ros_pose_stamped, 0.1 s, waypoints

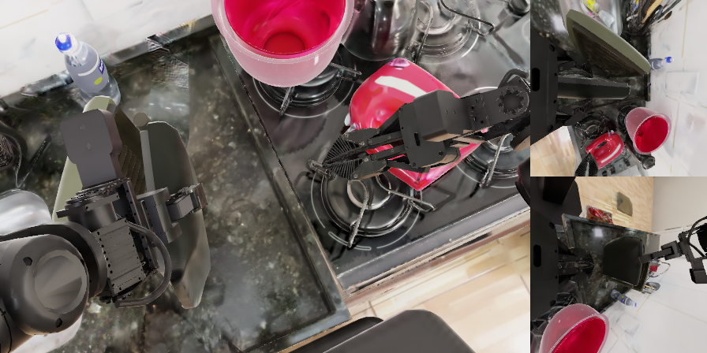R 352 -136 242, 26 76 -60, 97 -22 14, 0. L 393 82 247, 34 -25 -90, -18 -96 20, 53. Camera 153 51 1039, 26 -12 -96, -41 -91 0
right_pose: {position: {x: 0.3524, y: -0.1360, z: 0.2423}, orientation: {x: -0.680, y: -0.581, z: -0.385, w: 0.227}}
right_gripper: {position: 0.0000}
left_pose: {position: {x: 0.3927, y: 0.0820, z: 0.2470}, orientation: {x: 0.973, y: -0.072, z: 0.185, w: 0.117}}
left_gripper: {position: 0.0530}

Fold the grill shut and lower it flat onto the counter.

right_pose: {position: {x: 0.3532, y: -0.1361, z: 0.2425}, orientation: {x: -0.677, y: -0.584, z: -0.387, w: 0.228}}
left_pose: {position: {x: 0.3950, y: 0.0766, z: 0.2507}, orientation: {x: 0.974, y: -0.039, z: 0.194, w: 0.115}}
left_gripper: {position: 0.0108}
